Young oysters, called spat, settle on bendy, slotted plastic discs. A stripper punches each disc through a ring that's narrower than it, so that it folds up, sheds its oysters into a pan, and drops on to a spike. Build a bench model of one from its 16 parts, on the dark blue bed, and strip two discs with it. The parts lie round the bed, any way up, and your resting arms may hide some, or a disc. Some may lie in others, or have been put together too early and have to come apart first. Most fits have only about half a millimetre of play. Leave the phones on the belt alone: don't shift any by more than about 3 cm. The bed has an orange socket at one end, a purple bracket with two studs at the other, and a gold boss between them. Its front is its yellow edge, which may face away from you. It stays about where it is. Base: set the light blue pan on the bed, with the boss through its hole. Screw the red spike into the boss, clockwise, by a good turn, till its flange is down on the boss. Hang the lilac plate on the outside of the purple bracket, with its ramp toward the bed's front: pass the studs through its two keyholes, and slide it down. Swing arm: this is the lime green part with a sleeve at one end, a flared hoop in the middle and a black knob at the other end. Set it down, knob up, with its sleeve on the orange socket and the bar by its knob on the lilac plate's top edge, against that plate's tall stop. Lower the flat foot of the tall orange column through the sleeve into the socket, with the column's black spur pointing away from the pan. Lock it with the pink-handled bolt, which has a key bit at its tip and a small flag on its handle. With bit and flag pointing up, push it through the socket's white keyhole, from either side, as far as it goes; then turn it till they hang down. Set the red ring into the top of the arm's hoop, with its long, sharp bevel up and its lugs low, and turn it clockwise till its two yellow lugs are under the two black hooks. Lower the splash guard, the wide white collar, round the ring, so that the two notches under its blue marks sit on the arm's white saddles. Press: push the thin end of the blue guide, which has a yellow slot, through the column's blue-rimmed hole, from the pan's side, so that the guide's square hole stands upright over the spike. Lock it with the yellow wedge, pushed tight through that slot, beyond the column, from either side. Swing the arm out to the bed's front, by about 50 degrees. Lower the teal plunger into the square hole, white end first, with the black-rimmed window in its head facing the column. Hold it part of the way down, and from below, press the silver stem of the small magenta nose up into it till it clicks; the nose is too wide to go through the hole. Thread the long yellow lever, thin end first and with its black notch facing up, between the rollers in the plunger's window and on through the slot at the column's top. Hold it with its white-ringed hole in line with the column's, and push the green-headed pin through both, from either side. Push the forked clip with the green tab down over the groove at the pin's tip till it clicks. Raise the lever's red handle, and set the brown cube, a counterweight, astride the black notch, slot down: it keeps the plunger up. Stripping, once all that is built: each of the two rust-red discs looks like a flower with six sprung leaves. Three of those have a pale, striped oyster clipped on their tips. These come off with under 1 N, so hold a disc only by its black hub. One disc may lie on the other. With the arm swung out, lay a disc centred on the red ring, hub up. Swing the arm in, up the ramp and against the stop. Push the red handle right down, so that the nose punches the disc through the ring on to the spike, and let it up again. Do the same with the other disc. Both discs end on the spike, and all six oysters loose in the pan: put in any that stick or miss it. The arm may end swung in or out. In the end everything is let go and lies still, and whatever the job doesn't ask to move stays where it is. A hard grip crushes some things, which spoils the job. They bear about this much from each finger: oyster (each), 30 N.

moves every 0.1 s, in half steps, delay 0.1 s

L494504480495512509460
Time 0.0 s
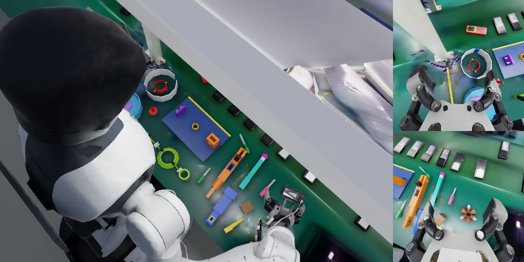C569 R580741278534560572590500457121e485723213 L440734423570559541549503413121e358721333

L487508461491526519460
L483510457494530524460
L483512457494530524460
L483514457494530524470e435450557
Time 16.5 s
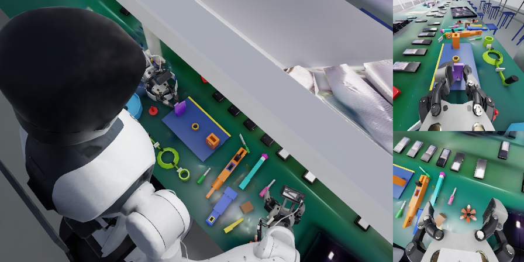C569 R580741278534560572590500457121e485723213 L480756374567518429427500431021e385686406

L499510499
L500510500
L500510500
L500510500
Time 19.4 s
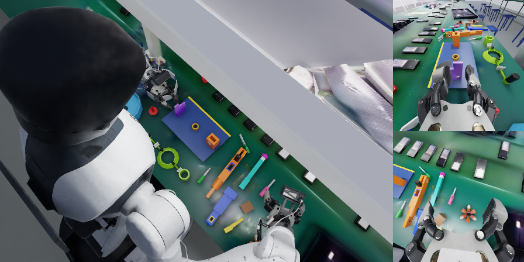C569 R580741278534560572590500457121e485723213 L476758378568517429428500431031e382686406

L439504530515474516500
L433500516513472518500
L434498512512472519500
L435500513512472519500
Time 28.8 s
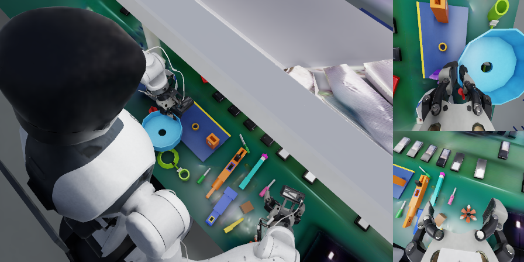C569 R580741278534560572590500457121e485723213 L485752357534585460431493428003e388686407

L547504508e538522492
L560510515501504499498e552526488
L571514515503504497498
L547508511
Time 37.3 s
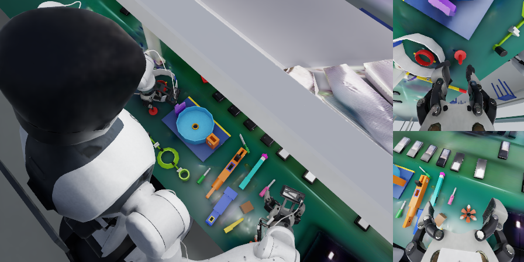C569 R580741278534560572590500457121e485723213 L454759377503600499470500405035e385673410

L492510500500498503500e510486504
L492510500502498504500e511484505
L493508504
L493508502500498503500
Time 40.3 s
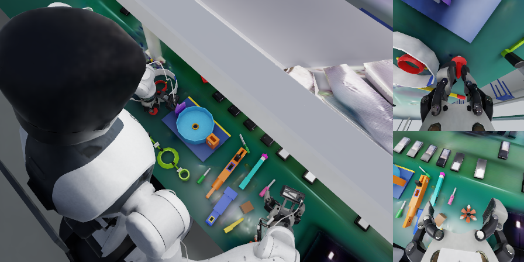C569 R580741278534560572590500457121e485723213 L452771377500600500472500404012e389675410

L500500500500500500490
L500488500
L500478500
L503458500
L501444501
L506462503
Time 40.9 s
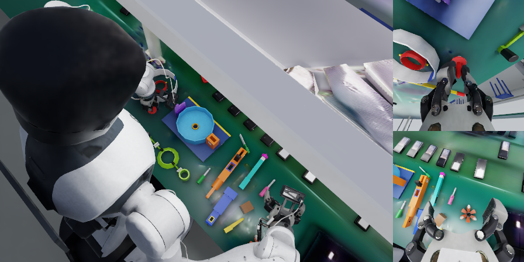C569 R580741278534560572590500457121e485723213 L451765376499600499472499404012e388673411

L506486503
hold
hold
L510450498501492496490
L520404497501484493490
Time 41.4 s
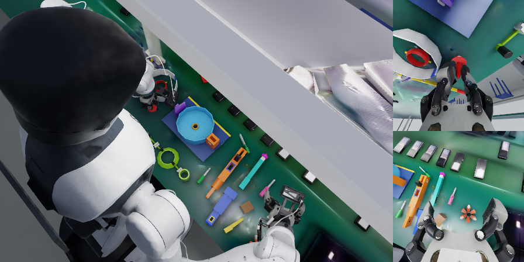C569 R580741278534560572590500457121e485723213 L452760376500600499474499403012e388670411

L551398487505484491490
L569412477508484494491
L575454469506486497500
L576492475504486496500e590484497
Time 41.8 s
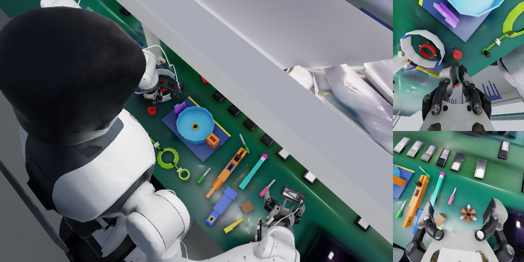C569 R580741278534560572590500457121e485723213 L463743372503600503487504401000e395666412

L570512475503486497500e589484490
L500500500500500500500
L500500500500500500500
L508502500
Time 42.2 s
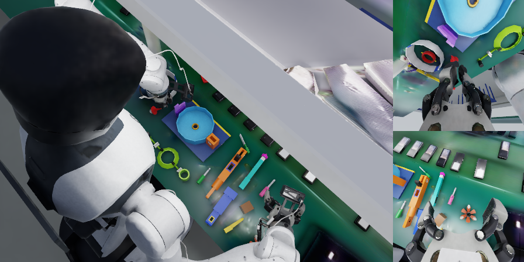C569 R580741278534560572590500457121e485723213 L469744370504600504492504400000e405664411

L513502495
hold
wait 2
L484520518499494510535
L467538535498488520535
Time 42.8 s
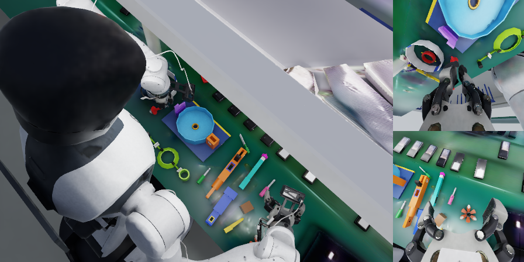C569 R580741278534560572590500457121e485723213 L470746370502600504493504400009e406664411

L471532528498490517526
L477534522498490517508e514486500
L478540521496490519500e523484496
L483540527501492517500
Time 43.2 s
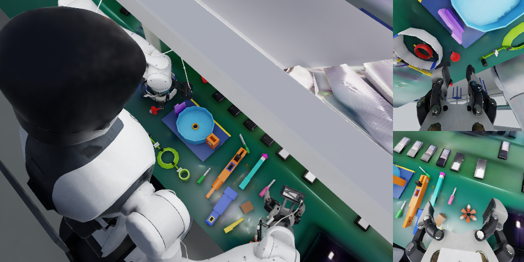C569 R580741278534560572590500457121e485723213 L464753375488599501501501400035e407664411

L491522516500494508500
L490520507497496509500
L492524506497496509500e520490497
L490526505497496509500e524486495
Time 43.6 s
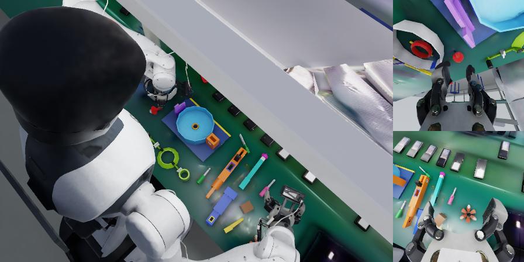C569 R580741278534560572590500457121e485723213 L462759377482598499505500400035e410664410

L495518509502496507500
L496514507500496506500
L496512504
L494512503499498504500e514490497
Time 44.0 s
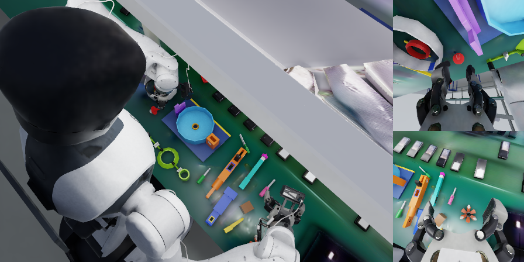C569 R580741278534560572590500457121e485723213 L462761379478598499508500400035e413663410

L496512502499498504500e518486495
L499510507500500506500
L497510506
L499506501
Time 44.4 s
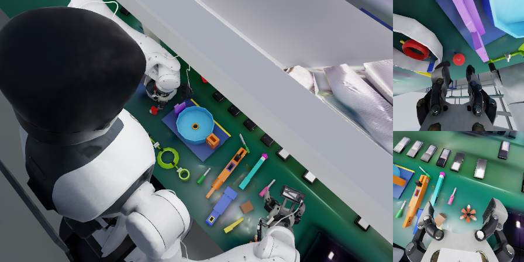C569 R580741278534560572590500457121e485723213 L461764379475597498509500400035e415662409

hold
hold
hold
L494512497
L490526496
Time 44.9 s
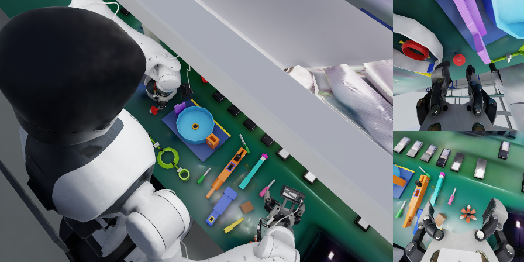C569 R580741278534560572590500457121e485723213 L461765379475597498509500400035e416663409

L491520497
L493516499
L494518500
L493516499e508498497
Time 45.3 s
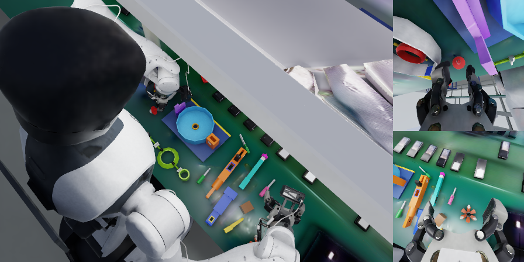C569 R580741278534560572590500457121e485723213 L459769379475597498509500400035e416664409

L496512499e511496497
L497510503
L496512502
L497508500
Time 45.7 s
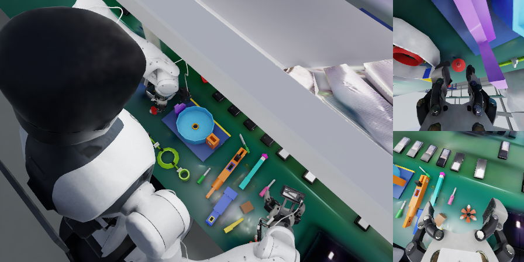C569 R580741278534560572590500457121e485723213 L459771378475597498509500400035e417665408

L497506500
L497508500
L496512499
L497510500
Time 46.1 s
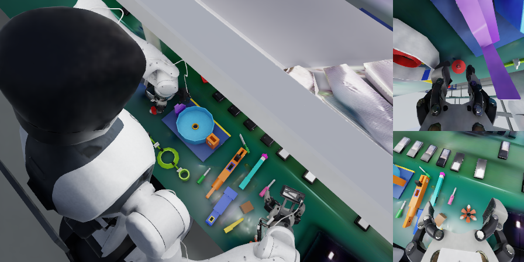C569 R580741278534560572590500457121e485723213 L458773378475597498509500400035e417666408

L499506499
hold
hold
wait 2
L499500501499500501465
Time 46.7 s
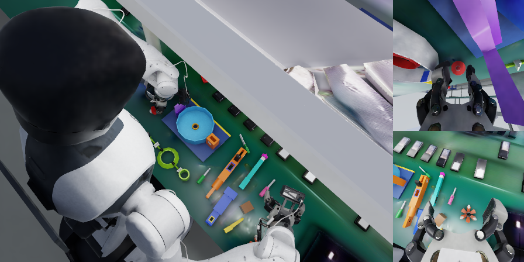C569 R580741278534560572590500457121e485723213 L458774378475597498509500400035e417666408

L500500500499500501465
L500500500500500500478
L500500500500500500490
L500500500500500500490
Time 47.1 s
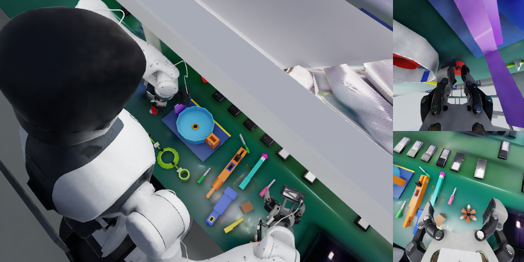C569 R580741278534560572590500457121e485723213 L458774378475597497508500400011e417666408

L500500500500500500490
L500488500
L500476500
L501458501
L503446503
L506464503
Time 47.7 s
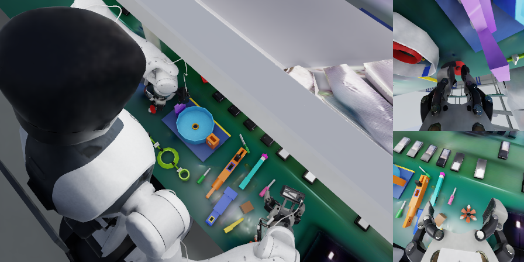C569 R580741278534560572590500457121e485723213 L457767378474597497508499400011e416663409

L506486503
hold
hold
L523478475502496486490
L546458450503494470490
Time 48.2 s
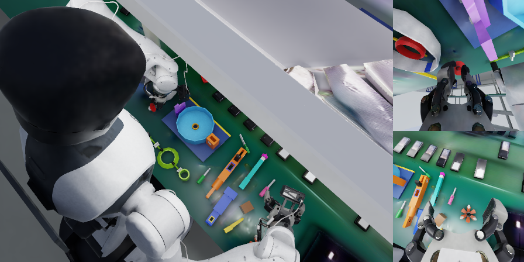C569 R580741278534560572590500457121e485723213 L460764377478598498510500401011e414661409

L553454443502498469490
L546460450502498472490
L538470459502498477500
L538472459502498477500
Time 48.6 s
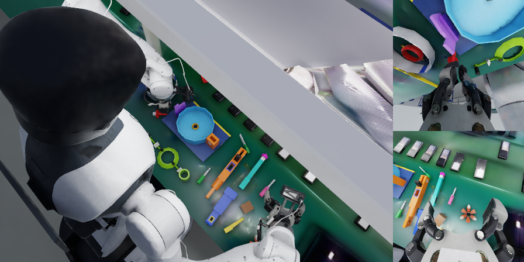C569 R580741278534560572590500457121e485723213 L469756367499600500513500401000e413660410

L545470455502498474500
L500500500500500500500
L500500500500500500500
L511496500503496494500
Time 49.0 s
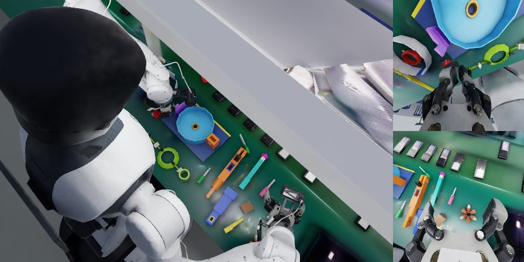C569 R580741278534560572590500457121e485723213 L473754364506600501515500401000e413660410

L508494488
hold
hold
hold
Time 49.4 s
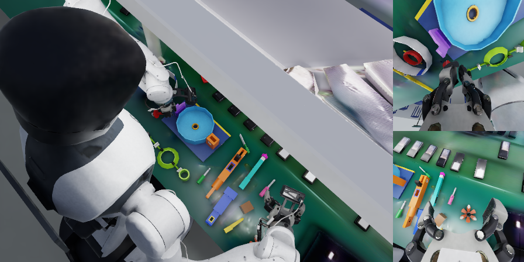C569 R580741278534560572590500457121e485723213 L474753363508600501515500401000e414660410

L486508512499508510535
L473516526498516520535
L471524536499518524526
L473528532499518524508
L484518520500510514500
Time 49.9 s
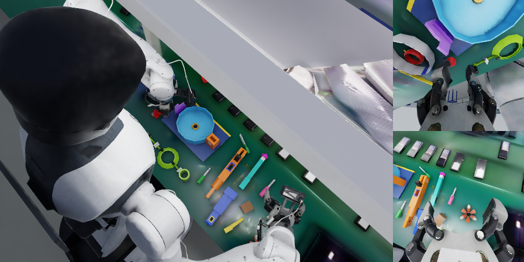C569 R580741278534560572590500457121e485723213 L468757368492600499502499400035e416659409

L489518517500508511500
L488522516500510514500
L485524516502510516500
L490514510500506508500
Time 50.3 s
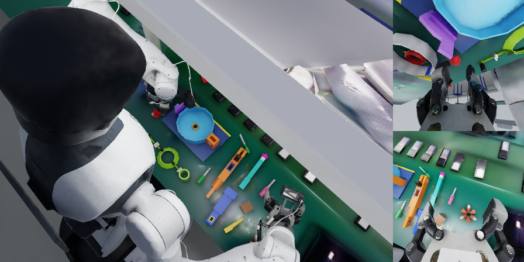C569 R580741278534560572590500457121e485723213 L465761371482598500495500400035e419659408

L493514507502506507500
L493514507500506508500
L493516504500506508500
L496512504502504507500
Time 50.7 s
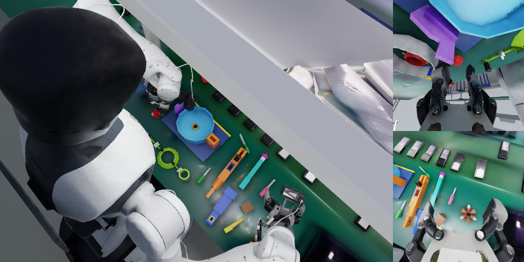C569 R580741278534560572590500457121e485723213 L464763372478597502492500400035e422660407

L496512504500504506500
L497512506500504506500
L495512506500504506500e520492491
L496510504500504506500e520488491
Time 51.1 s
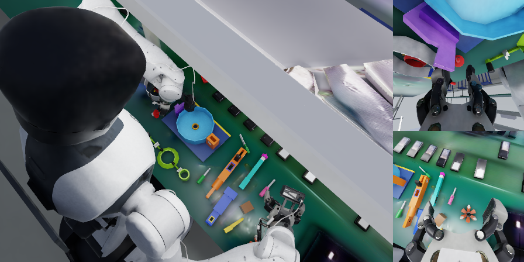C569 R580741278534560572590500457121e485723213 L463766372474597502489499401035e424661405

L499502507
hold
hold
hold
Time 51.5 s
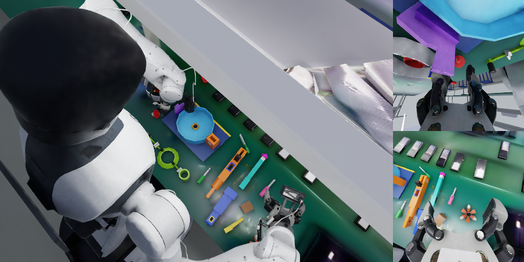C569 R580741278534560572590500457121e485723213 L463766373473596503488499401035e426660405

hold
L496514502
L490526502
L492520500
L493518499
L494520500
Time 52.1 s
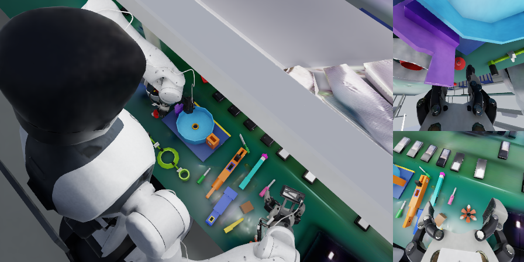C569 R580741278534560572590500457121e485723213 L462770373473596503488500401035e426662404

L493516499
L494514500
L497514500
L496514502
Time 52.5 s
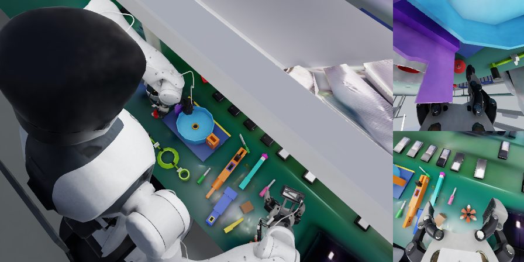C569 R580741278534560572590500457121e485723213 L461773373472596503488500401035e426663404

L497508500
L497508500
L497510500
L497512500
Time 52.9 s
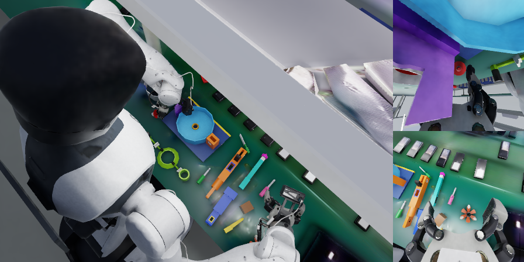C569 R580741278534560572590500457121e485723213 L461774373472596503488500401035e427664404

L497510500
L499506499
hold
hold
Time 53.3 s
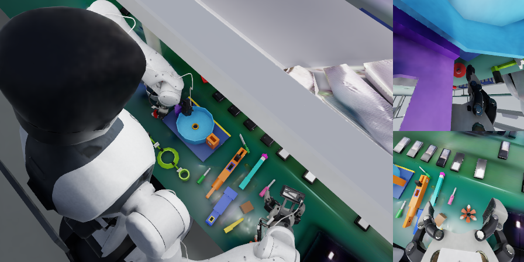C569 R580741278534560572590500457121e485723213 L460776373472596503488499401035e427665404

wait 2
L500502500500502500465
L500502500500502500465
L500500500500500500478
L500500500500500500490
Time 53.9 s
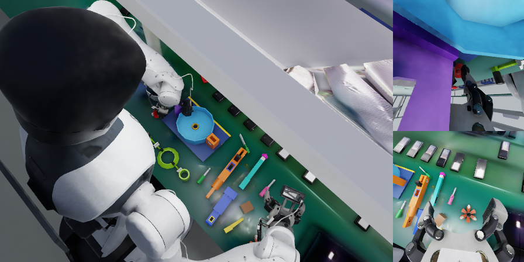C569 R580741278534560572590500457121e485723213 L460776373472596503487499401011e427665404

L500500500500500500490
L500500500500500500490
L500488500
L500478500
L501458501
L501444501
